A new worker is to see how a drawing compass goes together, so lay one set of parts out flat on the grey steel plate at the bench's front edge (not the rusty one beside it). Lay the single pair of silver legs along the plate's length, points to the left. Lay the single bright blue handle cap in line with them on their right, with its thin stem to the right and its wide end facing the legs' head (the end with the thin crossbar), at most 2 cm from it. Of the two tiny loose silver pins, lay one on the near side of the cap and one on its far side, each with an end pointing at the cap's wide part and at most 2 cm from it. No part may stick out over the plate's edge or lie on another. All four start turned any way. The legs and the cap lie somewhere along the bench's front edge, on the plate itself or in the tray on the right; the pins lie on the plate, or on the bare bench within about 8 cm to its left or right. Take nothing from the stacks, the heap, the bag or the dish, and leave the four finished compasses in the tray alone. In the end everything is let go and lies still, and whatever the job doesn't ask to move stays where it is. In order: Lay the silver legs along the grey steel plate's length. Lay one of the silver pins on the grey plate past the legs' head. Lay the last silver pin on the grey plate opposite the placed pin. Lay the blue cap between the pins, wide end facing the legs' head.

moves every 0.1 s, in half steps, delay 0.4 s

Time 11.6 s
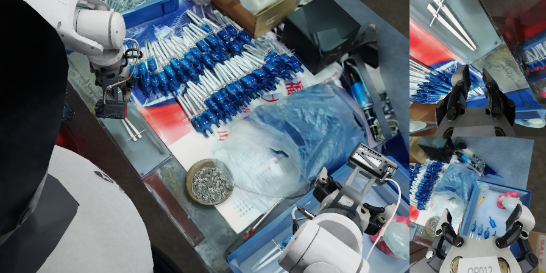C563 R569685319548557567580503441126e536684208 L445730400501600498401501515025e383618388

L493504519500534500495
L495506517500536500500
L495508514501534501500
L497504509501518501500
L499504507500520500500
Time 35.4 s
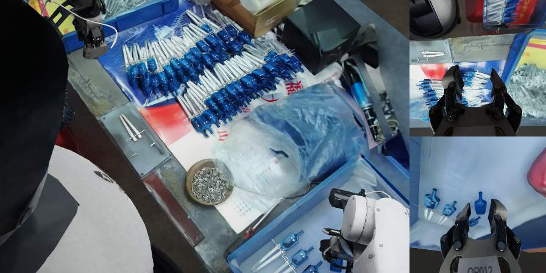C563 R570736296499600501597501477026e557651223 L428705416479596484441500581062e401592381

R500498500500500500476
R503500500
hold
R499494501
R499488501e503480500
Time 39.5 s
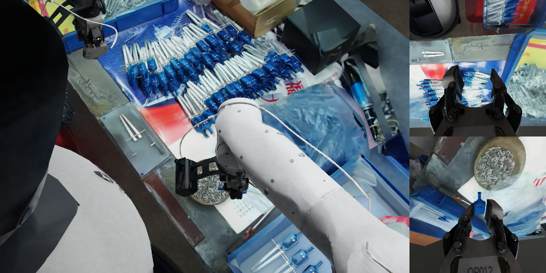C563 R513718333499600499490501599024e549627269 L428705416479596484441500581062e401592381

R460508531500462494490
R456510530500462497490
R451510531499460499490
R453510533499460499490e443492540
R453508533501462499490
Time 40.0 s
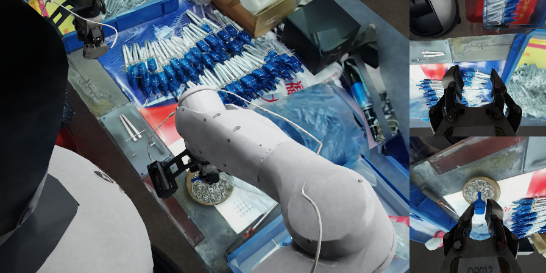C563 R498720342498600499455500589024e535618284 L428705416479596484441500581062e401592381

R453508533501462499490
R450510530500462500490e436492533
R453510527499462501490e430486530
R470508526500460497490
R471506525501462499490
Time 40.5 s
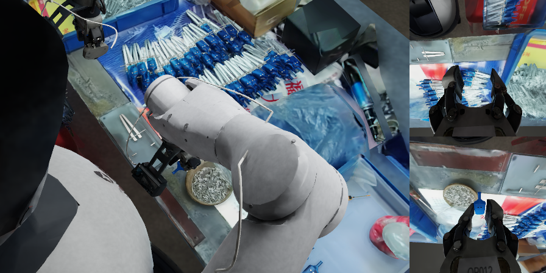C563 R485722350500600499425501566024e521616294 L428705416479596484441500581062e401592381

R472506521501462499490
R474506519501462499490
R478508518500460497490
R479508516500460497490e492526512
R481508515500462500490e505532510
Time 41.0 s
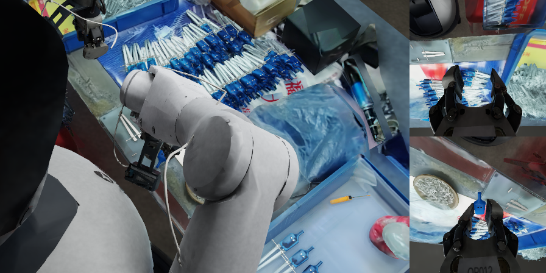C563 R474725356499600498406500535024e509616300 L428705416479596484441500581062e401592381

R471508511499464504490
R479506511499462501490
R479506508499460501490
R482508508500462503490
R483508506500466503490
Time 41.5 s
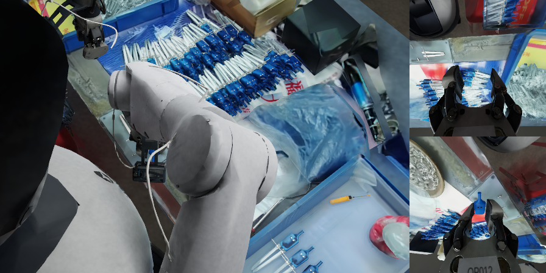C563 R468726360501600499400501499024e504620302 L428705416479596484441500581062e401592381

R489506503500478500490e510528504
R489506503500476500490e509528503
R486508503497466503490
R489508503499462501490
R494510503500462500490
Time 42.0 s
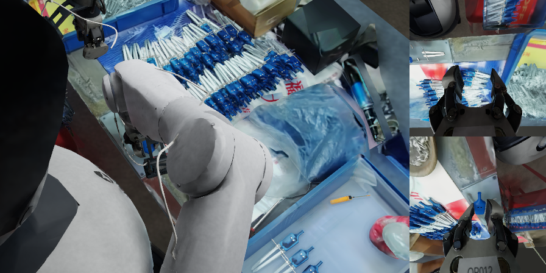C563 R465728362502600499406502467024e504625304 L428705416479596484441500581062e401592381

R497508500500478500490e510522501
Re510516501
R497502497
R499500499
hold
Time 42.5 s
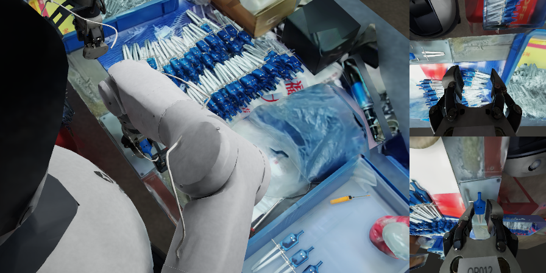C563 R463729363502600499420501440024e505629304 L428705416479596484441500581062e401592381

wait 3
R500508500
R499514501
R499512501
R497510500e507526501
R499512501e508528500
R494514497
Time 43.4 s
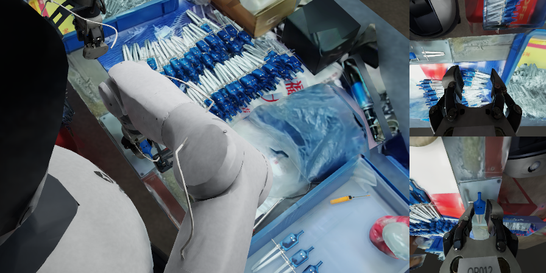C563 R463731363501600499419500441024e506631304 L428705416479596484441500581062e401592381

R499512499
R501508501500500500514
R501504501500500500511
R500502500500500500508
hold
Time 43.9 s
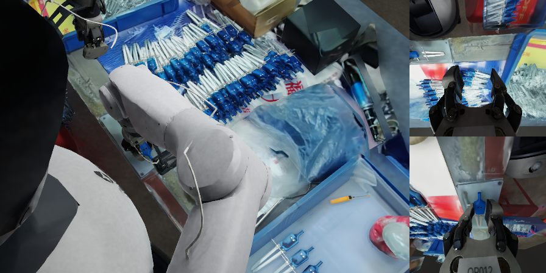C563 R462733362501600499419500441024e506635305 L428705416479596484441500581062e401592381

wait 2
R500486500
R499470501
R500440503500516500525
R503420503501532499525
R502410504501536499540
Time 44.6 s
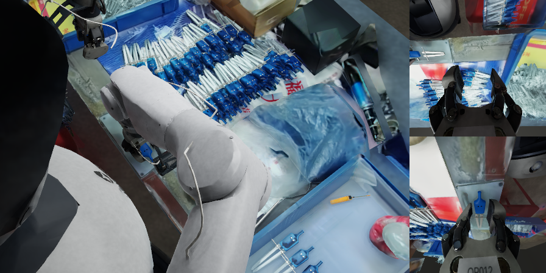C563 R462732362501600499419500441034e507633304 L428705416479596484441500581062e401592381

R500410503500536500528
R500426503501536501516e514474491
R500442503503536500500e513482493
R497468500500520500500
R497488500
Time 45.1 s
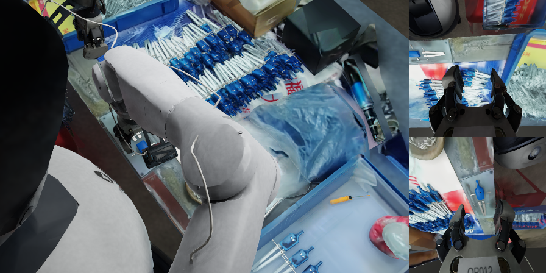C563 R462715363501600498407500464082e509627303 L428705416479596484441500581062e401592381

hold
hold
hold
hold
hold
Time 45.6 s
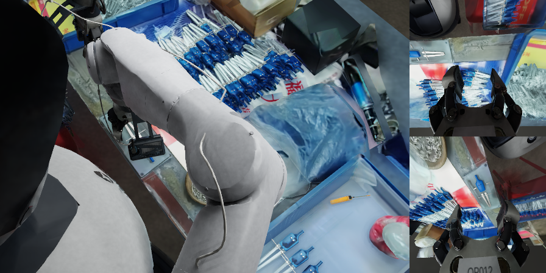C563 R463708363501600498402501479084e510623302 L428705416479596484441500581062e401592381

hold
hold
hold
hold
hold
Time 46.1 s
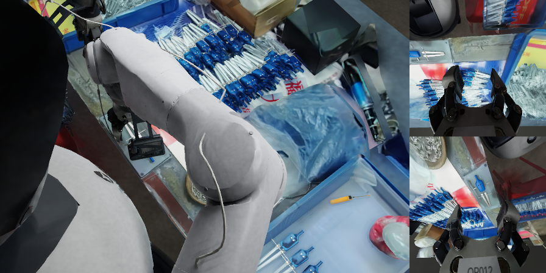C563 R463708363501600498402501479084e510623302 L428705416479596484441500581062e401592381

hold
hold
hold
hold
hold
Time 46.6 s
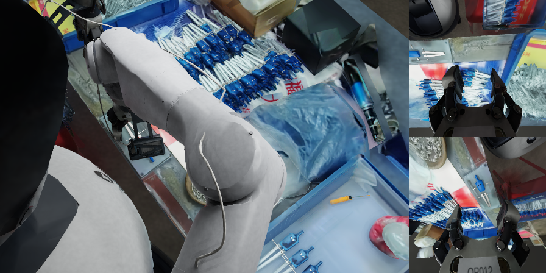C563 R463708363501600498402501479084e510623302 L428705416479596484441500581062e401592381

done
